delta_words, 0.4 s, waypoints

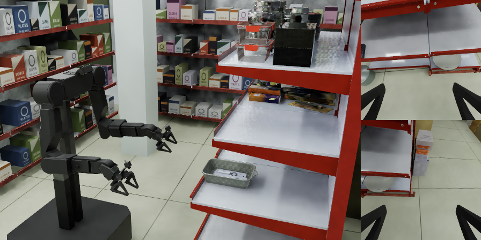R -237 944 1597, 74 55 -38, -36 -15 -92, 99. L -47 940 2104, 81 56 -20, -33 14 -93, 99. Base. Camera 625, 0 34 94, 100 0 0

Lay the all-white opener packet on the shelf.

R up 13 tipnear 1 tipright 1 L up 13 tipright 1 B500500500
